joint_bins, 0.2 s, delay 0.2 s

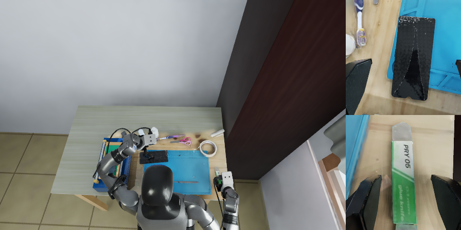R joints 37 -39 -46 -38 49 47 28, 165 -299 15, 73 12 -67, 14 -99 -3, 47. L joints -95 64 -51 -12 -33 71 -69, 289 76 125, 13 -48 -87, -98 -19 -4, 81. Camera -157 -50 1129, 55 1 -84, 1 -100 0

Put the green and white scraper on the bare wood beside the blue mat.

129 129 123 129 128 128 133 218 128 128 128 128 128 128 128 255
